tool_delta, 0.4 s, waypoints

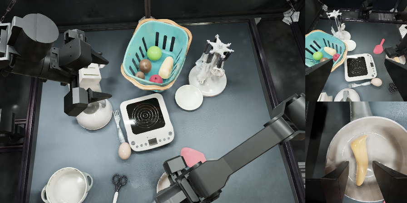R 79 804 39, -13 99 -5, -38 0 93, 38. L -113 511 274, 76 64 11, 15 -1 -99, 86. Camera 823, 0 92 39, 100 1 0

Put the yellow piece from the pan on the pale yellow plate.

R500500502500500500484 L500500500500500500501
